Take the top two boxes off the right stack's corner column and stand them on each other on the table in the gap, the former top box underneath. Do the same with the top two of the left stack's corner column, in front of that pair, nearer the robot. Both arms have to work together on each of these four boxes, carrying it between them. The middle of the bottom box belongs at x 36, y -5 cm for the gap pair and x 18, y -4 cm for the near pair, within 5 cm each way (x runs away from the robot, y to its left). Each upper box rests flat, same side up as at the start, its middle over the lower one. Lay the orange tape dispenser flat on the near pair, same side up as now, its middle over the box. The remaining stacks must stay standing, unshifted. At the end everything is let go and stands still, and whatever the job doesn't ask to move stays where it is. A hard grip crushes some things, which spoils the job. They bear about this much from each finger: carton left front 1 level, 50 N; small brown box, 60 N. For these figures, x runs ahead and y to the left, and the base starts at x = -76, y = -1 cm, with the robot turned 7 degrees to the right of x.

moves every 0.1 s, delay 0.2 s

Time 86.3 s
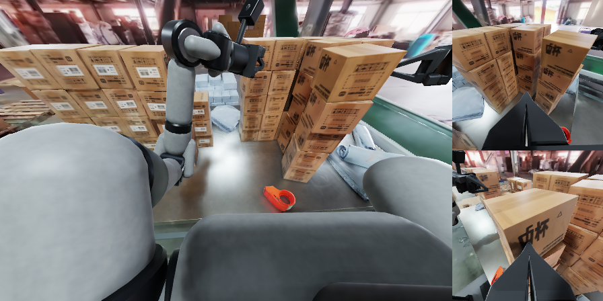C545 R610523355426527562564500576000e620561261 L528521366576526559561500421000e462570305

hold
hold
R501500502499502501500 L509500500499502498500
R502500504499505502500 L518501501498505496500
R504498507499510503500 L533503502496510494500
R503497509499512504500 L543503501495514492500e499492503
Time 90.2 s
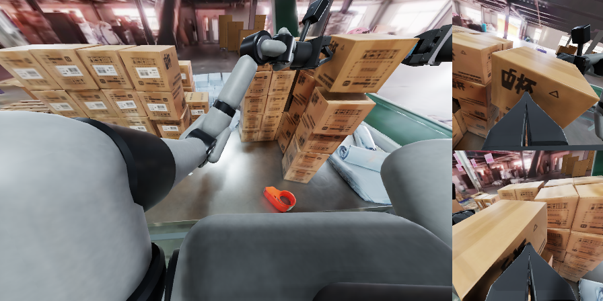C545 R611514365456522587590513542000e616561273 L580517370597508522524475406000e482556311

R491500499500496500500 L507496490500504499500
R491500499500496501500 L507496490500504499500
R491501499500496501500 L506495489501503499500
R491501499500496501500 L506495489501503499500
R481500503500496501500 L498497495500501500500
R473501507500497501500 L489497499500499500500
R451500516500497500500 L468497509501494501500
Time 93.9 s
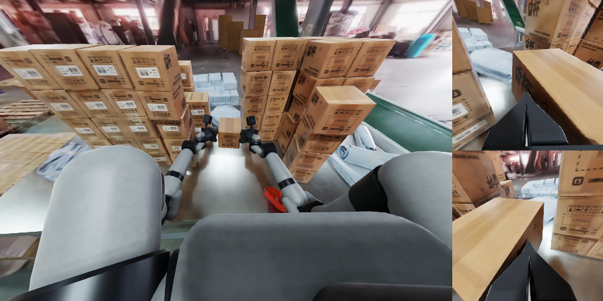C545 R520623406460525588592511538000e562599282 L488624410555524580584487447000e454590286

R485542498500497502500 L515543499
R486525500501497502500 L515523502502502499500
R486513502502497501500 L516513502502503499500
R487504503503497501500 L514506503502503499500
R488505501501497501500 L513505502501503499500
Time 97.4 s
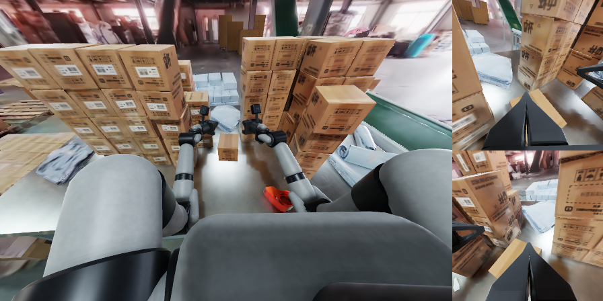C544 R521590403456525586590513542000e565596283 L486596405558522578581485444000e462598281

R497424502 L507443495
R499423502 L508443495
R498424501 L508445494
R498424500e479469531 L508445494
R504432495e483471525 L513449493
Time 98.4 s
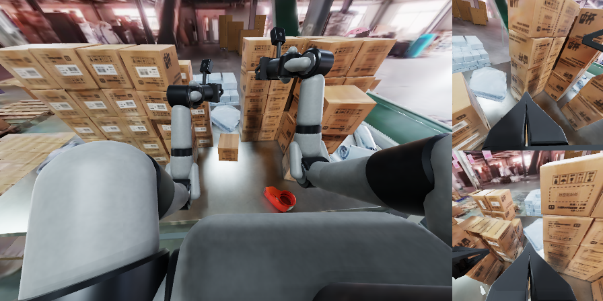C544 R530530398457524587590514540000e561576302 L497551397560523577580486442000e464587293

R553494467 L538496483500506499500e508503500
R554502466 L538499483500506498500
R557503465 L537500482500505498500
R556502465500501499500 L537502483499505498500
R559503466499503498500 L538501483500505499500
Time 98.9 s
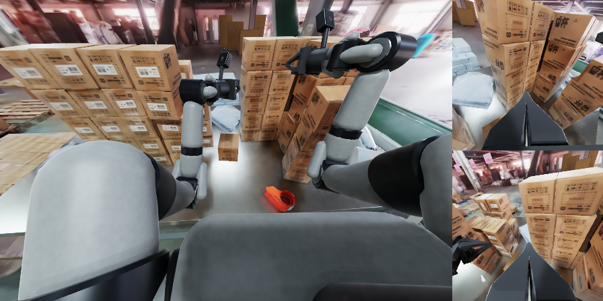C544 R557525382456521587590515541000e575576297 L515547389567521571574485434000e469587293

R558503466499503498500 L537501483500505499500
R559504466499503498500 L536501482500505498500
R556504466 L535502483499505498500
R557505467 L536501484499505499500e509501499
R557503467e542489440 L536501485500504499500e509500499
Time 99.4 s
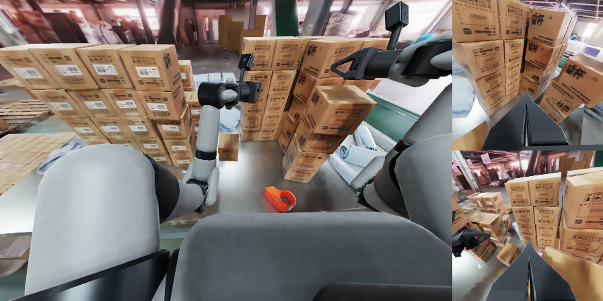C544 R590524362460522589592513538000e599575277 L536547378575519563566483426000e477589292

R556504467499501500500e536487438 L538503484499505499500
R556507468 L539501483499505498500
R547519470498501500500 L536505483499504498500
R542528472 L535507482499503499500
R529543477 L531510483
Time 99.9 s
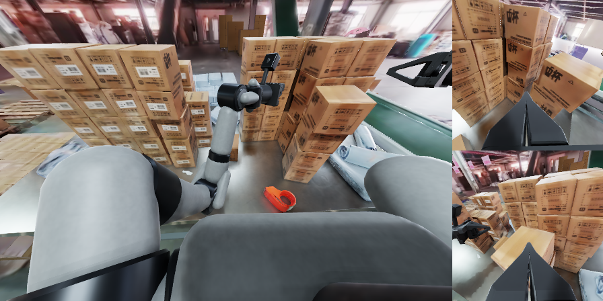C544 R614524347460521589592513538000e612573255 L554546370580518557559483421000e483589291

R521551480 L527510485
R510543486 L518509490
R507531490 L511509495e501503497
R503513496 L504506500e498502500
R501504499 L503506499
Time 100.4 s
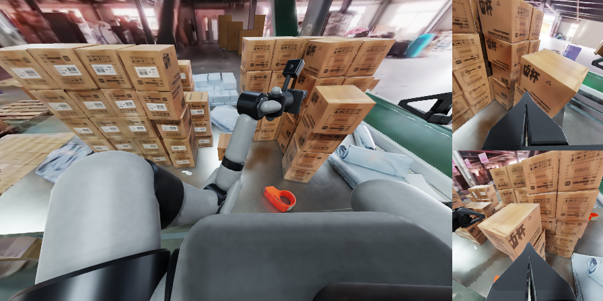C544 R623543338460523589592515537000e609579239 L565548363581517556559482421000e488590288

R501502500 L502505500
R501502500 L502505500
R501502500 L502505500
R502501500 L502505500
R501502500 L501504500
L501503500
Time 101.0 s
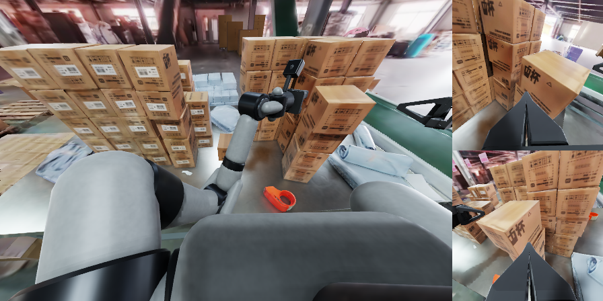C544 R623543338461522589592514537000e608581238 L565548363581517556559481421000e488590288

L501502500
hold
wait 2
R498504508 L505503501500504499500
R496507515 L509505502500508498500
R493512527 L516508503500513497500
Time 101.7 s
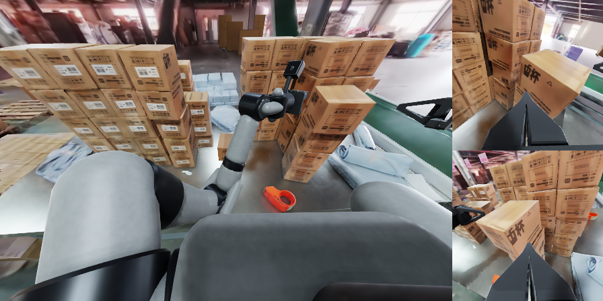C544 R623543338461522589592514537000e608581239 L567549363582517555558481420000e487590288

R491510533 L520509504500515496500
R490510534501499500500 L522510503499514497500
R491508532 L519509504499512498500
R493506524 L517505502500509498500
R493503517 L514502501501506498500
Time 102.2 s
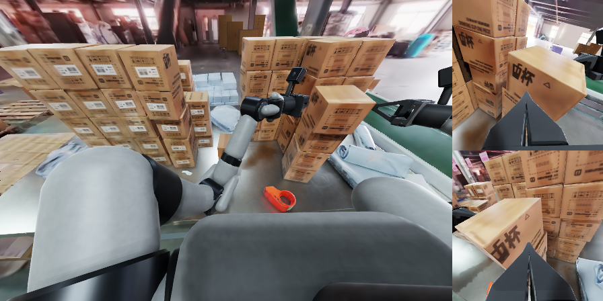C544 R617551354459523588591515539000e608582244 L577554365593513534536477409000e485587292

R492499509 L513500499500503499500
R489499506 L512499498
R489498503 L512495495
R489500502 L511495495
R488498501 L508493495
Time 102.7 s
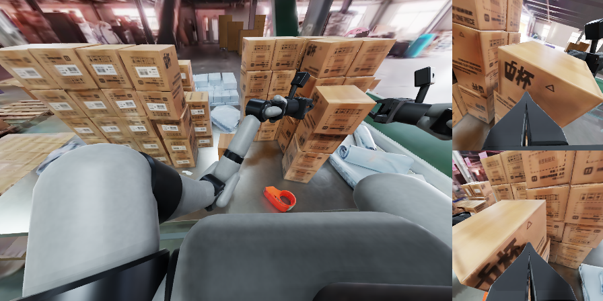C544 R614551358461522589592513537000e608582247 L582556365595513529532476408000e486585293

R485495500 L508490493
R486489500500497501500 L506481493
R487483500500496501500 L506473492
R487480501501495501500 L506470492502502498500
R489480500501496501500 L507468490502503497500
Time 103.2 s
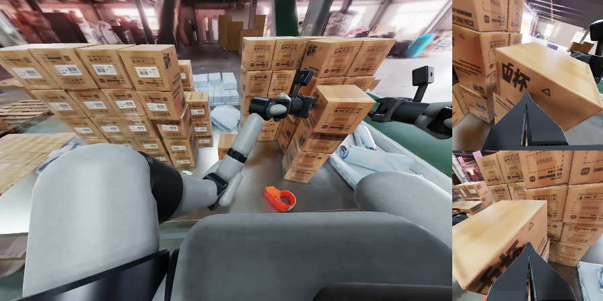C544 R614550358464523591593513534000e608583248 L582554366593515533536476410000e488584294

R489488500500496501500 L507476489502504497500
R489493500500496501500 L507481490502504497500
R489496500500496501500 L507486490502504498500
R489497500500496501500 L507486489502504498500
R489497500500496501500 L507487489501504497500
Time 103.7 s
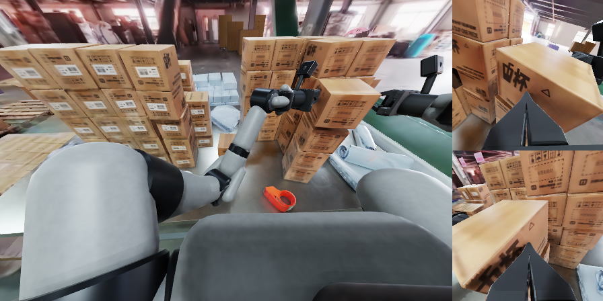C544 R614546358464522591593513534000e609581250 L582549366593515534537477410000e490582295

R489497500500496501500 L507488489501504497500
R489497500500496501500 L507488489501504497500
R489497500500496501500 L507488489501504497500
R489497500500496501500 L507488489501504497500
R489497500500496501500 L507488489501504497500
R489497500500496501500 L507488489501504497500
R489497500500496501500 L507488489501504497500
R489497500500496501500 L507488489501504497500
R489497500500496501500 L507488489501504497500
R489497500500496501500 L507488489501504497500
R480497504500496501500 L498488494501502498500
R471497508500496501500 L489489498501501498500
R448497518500495501500 L468490509501497499500
R434498525500495501500 L454494517501495501500
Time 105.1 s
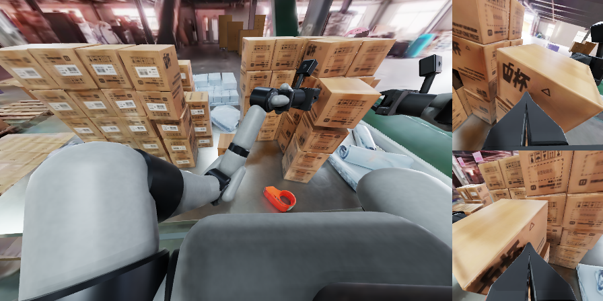C544 R611546359465523591594512533000e607581253 L580548367592515535538477410000e488582295

R424496528500495501500 L446493521502493501500
R426494527501496501500 L447492519502494501500
R426493527501496501500 L448491519502495501500
R426494527501495501500 L448492520502495501500
R428493528501496501500 L449491519502495501500
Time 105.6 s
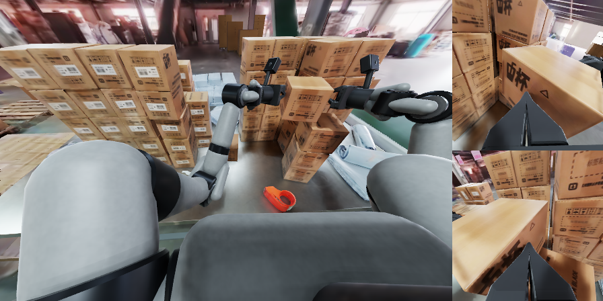C544 R578548375465525590593513533000e599584270 L546550383583520553556479420000e476584296

R428492528502497501500 L450490518502495501500
R429492528502497501500 L452490519502495501500
R430494528501497501500e455500540 L452490519502495502500
R431496528500497501500e449501537 L454493520502495502500
R429499527500496502500 L455496521502495501500
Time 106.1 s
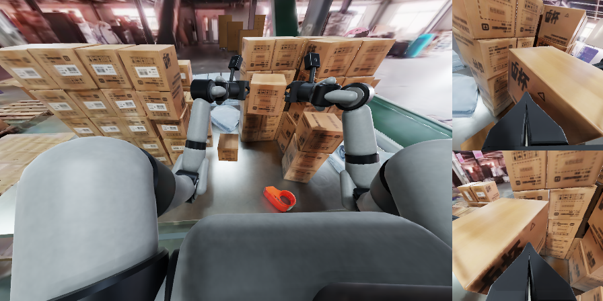C544 R547548390465524591594512533000e585583286 L515550397571523567570482431000e465583296

R435507523500496502500 L461506519502496501500
R442514519500496502500e463502514 L468512516502497501500
R452525515499497501500e466510505 L477522512501499501500
R454533512499495502500 L481532510501499500500
R463549507499495502500 L490545506
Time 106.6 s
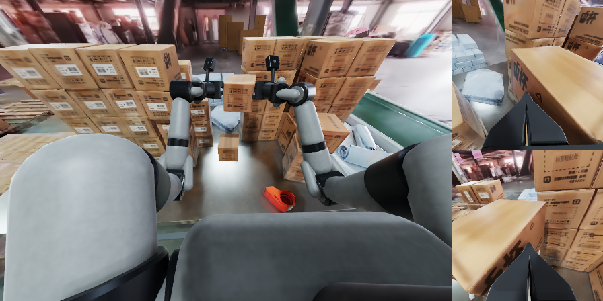C544 R525552401467523591594511531000e570585293 L493555407561524575579486440000e457582295

R471558504498495502500e484523483 L498554502500502499500
R479568499498495502500e485528477 L506562498499503499500
R483571497498495502500 L511567496499504499500
R485573496498495502500 L512569496499504499500
R487574496498496501500e493519479 L514568495500504498500
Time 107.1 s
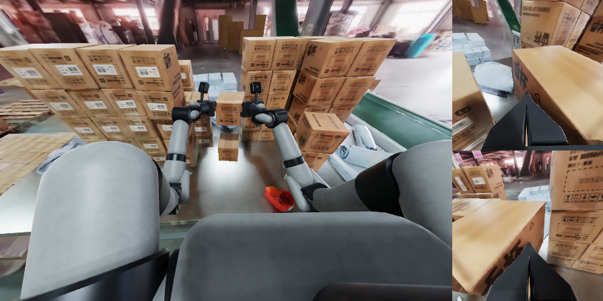C544 R518583404466523591594512532000e562594286 L486586410558524578581488443000e456590288

R487562495499496501500e489516482 L515557495500504498500
R486552495498496502500 L515547496500504498500
R486533497499496502500 L514530497500504498500
R486520498500496502500 L514515498501504498500
R488512498501496502500 L512507499502504498500
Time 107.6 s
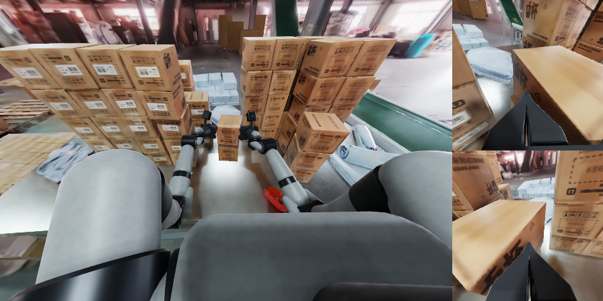C544 R518610404465526590594512533000e561600279 L486612409558526577581486443000e457595283

R489511498500496502500 L511506499501504498500
R496508498499497501500 L505503500500503499500
R502506498499497501500 L500499501501503499500
R509504497 L494497502501503499500
R515504496 L488496503
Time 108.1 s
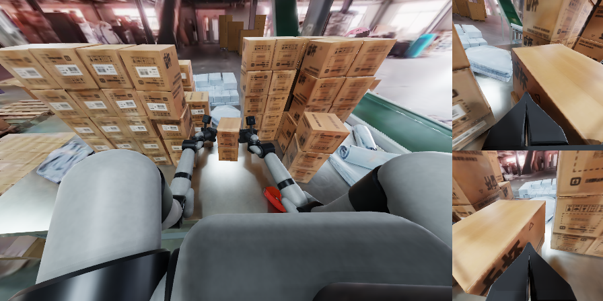C544 R518612404463523590593512535000e561600278 L485615410560524576580486442000e458595283

R511504497 L491495502
R506505499 L496496501
R500505499
R499505499
R500505499
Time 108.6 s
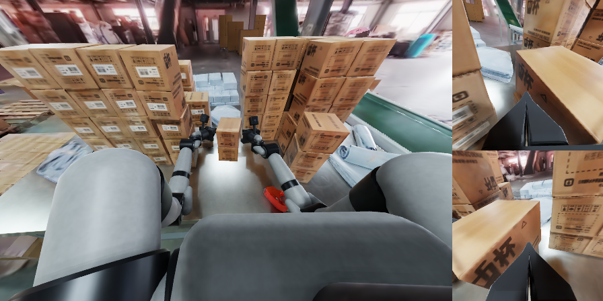C544 R521611403462523590592513536000e563600277 L483614410561523576579486440000e457594284

R500504499
R500503499
R501503499
R500502500
hold
hold
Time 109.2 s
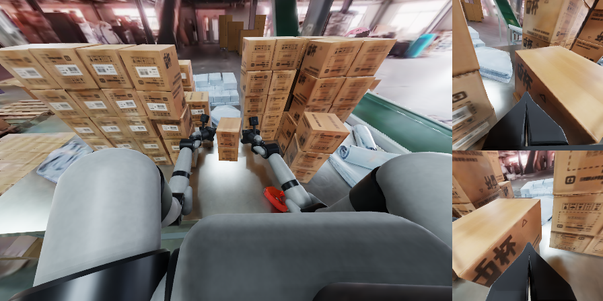C544 R521612403461524589592513537000e563600278 L484613410562523575579485440000e457593284

R500492500 L500492500
R500483500 L500484500
R501461501 L500462501
R502444502 L499448501
R505430504503502499500 L498434502
R504429503502502499500 L498431502
R508433500 L501436498501500501500
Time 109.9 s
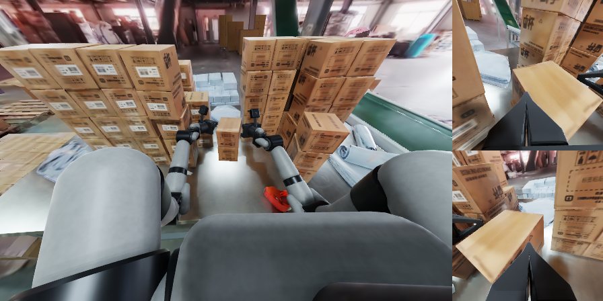C544 R520595402460525588592514538000e564598281 L484595410563523574578484439000e455591286

R510433498502501500500e493489518 L504439494501501502500
R517436494502500498500e496489516 L509442489501503503500
R519440490502499498500 L512444485501504504500
R527442487502498497500 L516448480502506504500
R531446484502497497500 L520450475502508505500
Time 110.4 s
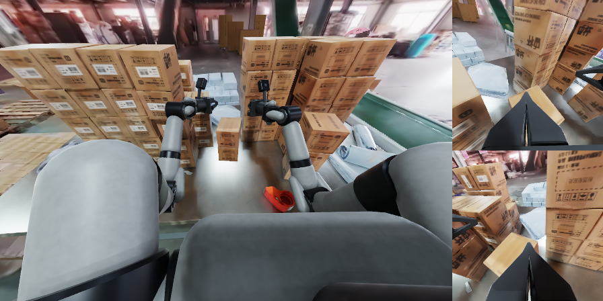C544 R529563399461527588592512538000e566591289 L488563404566525571575487435000e450583291

R537448482502498495500 L523454471502509505500
R538451480501498495500 L526454469502510506500
R538450479501497495500 L528455468502510506500
R538449479501497494500 L527455469502510506500
R535454480501498494500 L525457471502509505500
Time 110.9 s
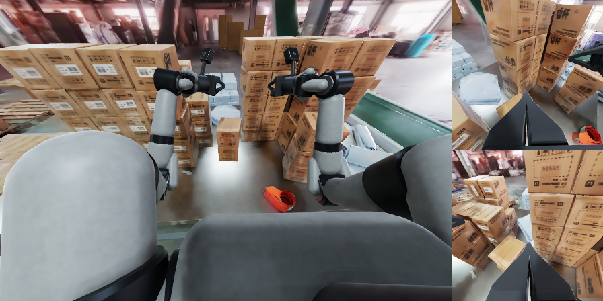C544 R548539390458530586590506542000e576580294 L500540390574530560564495424000e447573297

R533456482502498495500 L522461473501508505500
R522469487502498497500e530474497 L516473480501506504500
R515480492501499497500e524480495 L511482487501504503500
R511492499 L505494494
R506498502 L503501497
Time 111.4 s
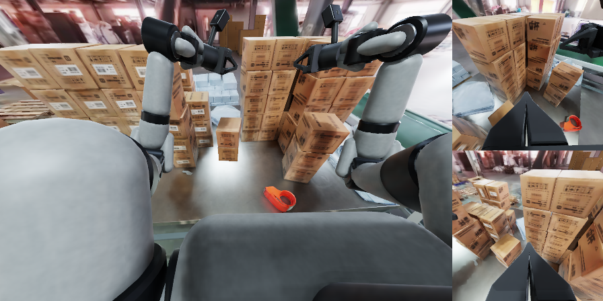C544 R559524383456531584589500546000e588569296 L508525380578533553556500417000e446564301

R502498501 L502502499
R502498501 L501502499e496499499
R502498501 L501502499e496499499
R502498501 L499502501
R502499501
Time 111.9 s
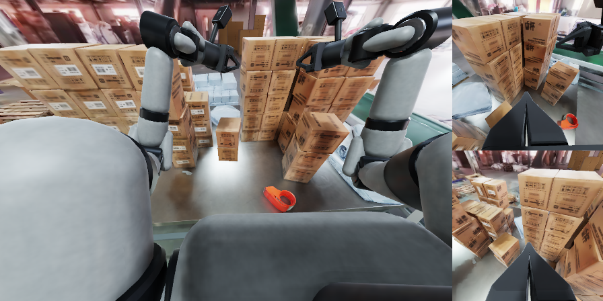C544 R560524383457532584589500546000e590567295 L509525379579534552555499417000e446563301

hold
hold
hold
hold
hold
hold
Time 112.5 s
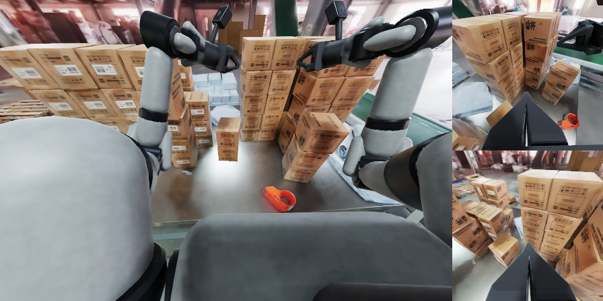C544 R560524383457532584589500546000e589567296 L508525380578534552556500417000e445563301

B501503505
B500505511
B500507515
B500508518
B499509519
B499509519
B499509519
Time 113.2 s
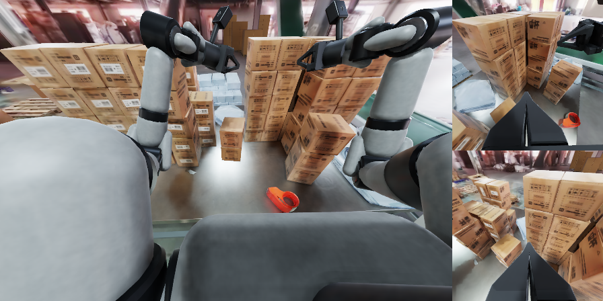C544 R564524385456531584589500546000e594568298 L513526381578534553556500417000e450563303

B498508518
B498508518
B498508518
B498509518
B497509519
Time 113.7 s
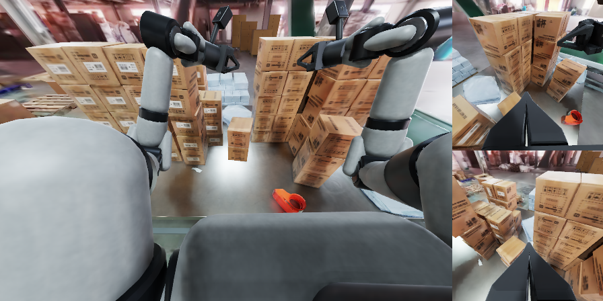C544 R560523385457531584589500546000e591566298 L509525382578534552556500417000e446562303

B497509518
B497509519
B497508519
B498508518
B498508518
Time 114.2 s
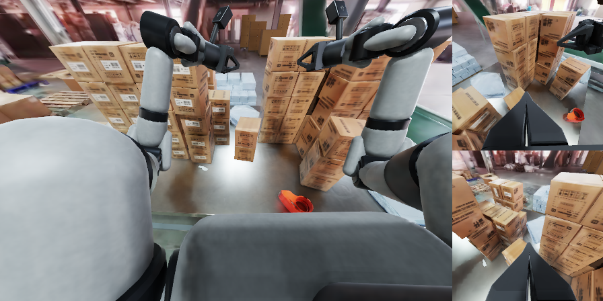C545 R561525384456531584589500546000e592568296 L509527380578534553556500417000e447564301

B498509518
B497509519
B497509519
B497509519
B498509519
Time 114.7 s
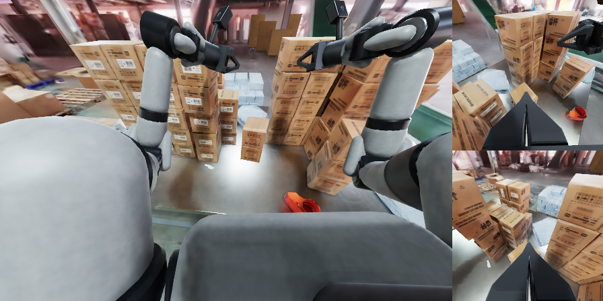C545 R559525384457531584589500546000e589569296 L508527380578534552556500417000e445564302

B498509518
B498509518
B497508518
B497508518
B497508519
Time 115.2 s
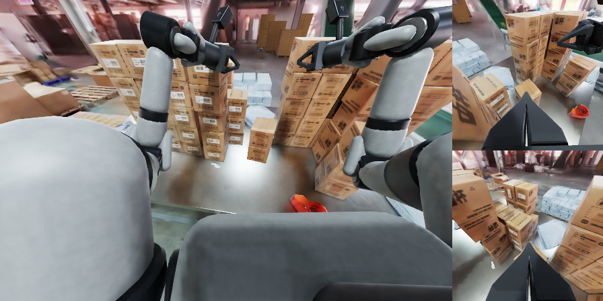C543 R558521383455531584588500547000e590565296 L507523379577534554557500418000e446560299

B498509519
B498509519
B498509518
B498509518
B497509518
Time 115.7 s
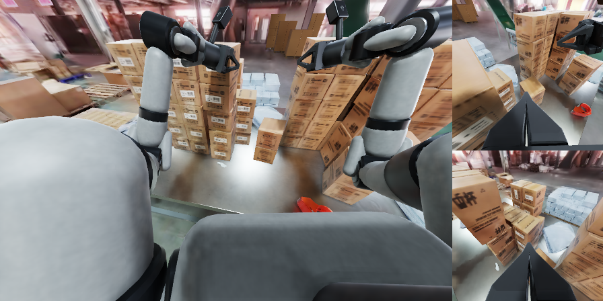C545 R562523382456531584588500547000e593567295 L510526378578534553557500418000e448562299

B497509518
B497509519
B498509519
B498509519
B498509519
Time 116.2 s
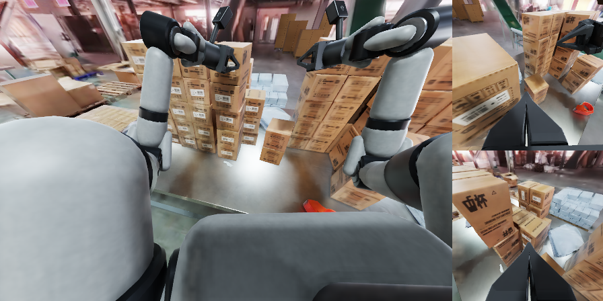C545 R562524384457531585589500546000e592567296 L511526380578534552556500417000e448563302

B498509518
B498508518
B498508518
B497508518
B497509519
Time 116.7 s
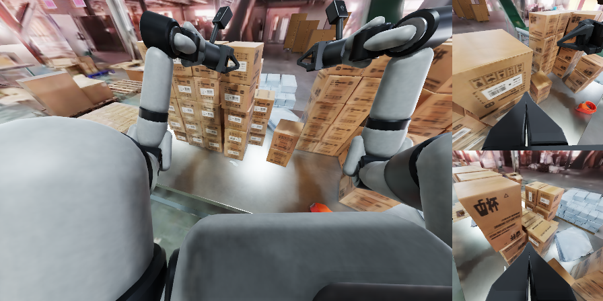C544 R562522388454531583587500549000e595565301 L510524382576534555559500419000e450561302

B497509519
B498509519
B498509518
B498509518
B498509518
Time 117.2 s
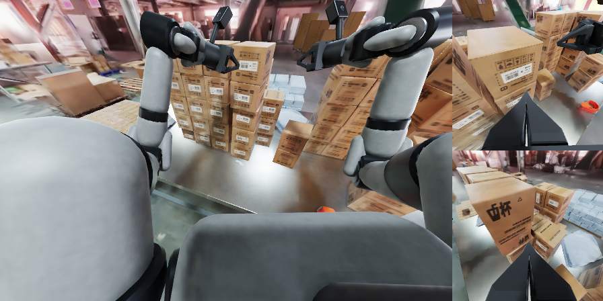C545 R560526384456531584589500546000e591570297 L509528380578534553556500417000e446565302

B498507513
B499505507
hold
hold
hold
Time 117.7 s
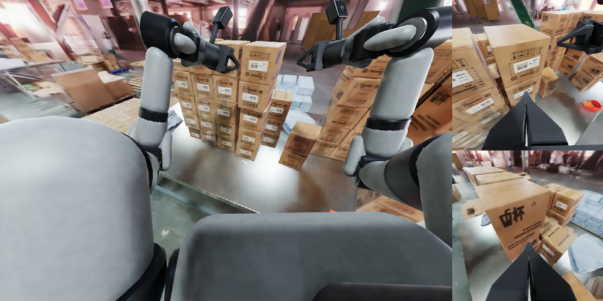C545 R559525383456531584589500546000e590568296 L508527379578534553556500417000e446564301

hold
R501501509500500501500 L502499503501501499500
R503501519500500502500 L504499505502501498500
R506503539500498503500 L509498511502502496500
R508502554501497504500 L513498515503502494500
R510503560500497504500 L515497518503502494500
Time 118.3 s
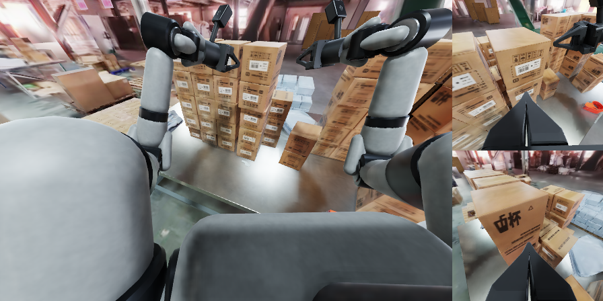C545 R560524391454529584588502548000e590564297 L509526381579531553555501417000e447564301

R507500559501497504500e497462513 L515496518503502494500
R500497551501498503500 L513499519502502496500
R495496544 L513498519502501497500
R485495530501499501500 L512498516
R478496520 L512498514
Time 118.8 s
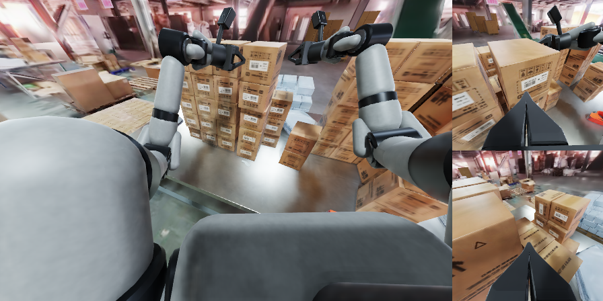C545 R563526420451526583587508549000e589551302 L515525391583521552553500415000e452564303

R481499508 L509498512
R485501501 L507499510
R487502498 L507499505
R485502498 L507500502
R482504497 L508500499
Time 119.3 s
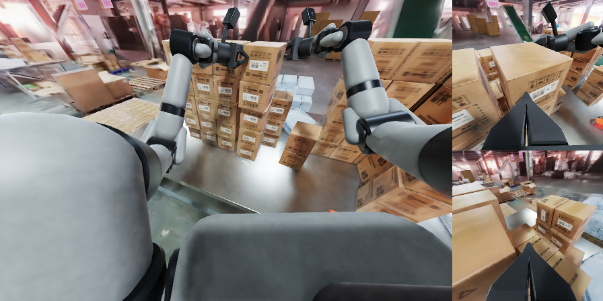C545 R557523424450524583586507550000e583545306 L518524397583520553554500416000e455561305

R477502496 L510500498
R479498495499495501500 L513497494500500500500
R480493494499492501500 L516494490500499500500
R481493493499490502500 L518494485500499500500
R482492492499491501500 L520494481501499499500
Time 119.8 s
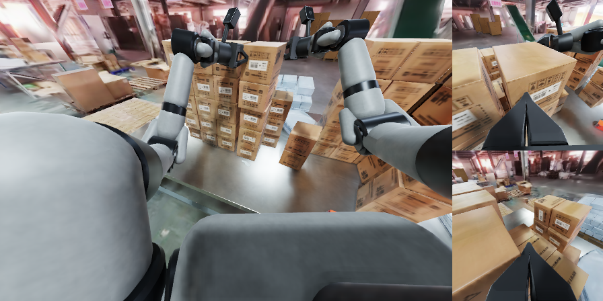C545 R556523424451525584587507549000e583545306 L518524397579522557559500419000e457562305

R481494492500492501500 L520496479501499499500
R480495491500492501500 L519498478501498499500
R480497491500491501500 L516500480500498499500
R480498490500491501500 L515501481500498499500e510511498
R481503492500492501500 L512504486
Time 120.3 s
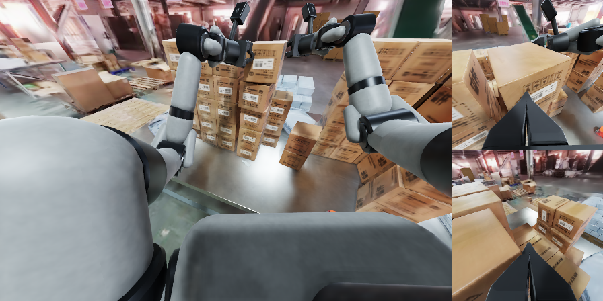C545 R556522422448525581585507552000e584544306 L523522390575521562564501423000e461566305

R482507493500493502500 L510506489500500499500
R488510496499494502500 L506506491
R494508498499494502500 L504503490
R503507500499495501500 L501501490
R511507501 L499500490
